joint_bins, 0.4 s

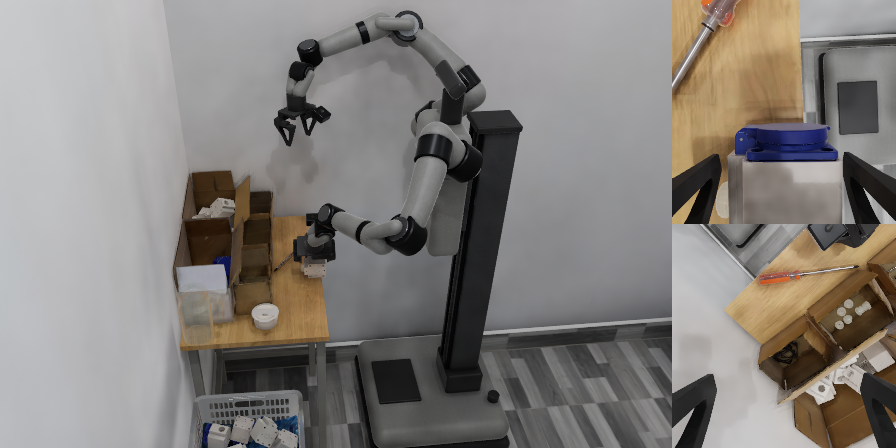R joints -132 31 -124 -74 43 -39 -68, 396 -147 380, -1 5 -100, 68 74 3, 89. L joints -40 43 -67 -113 6 41 -43, 369 10 42, -2 -42 -91, -100 5 0, 77. Camera 489 1576 1247, -10 -82 -56, -99 12 0

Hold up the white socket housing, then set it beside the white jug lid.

128 128 128 128 128 128 128 252 128 128 128 128 127 127 128 69
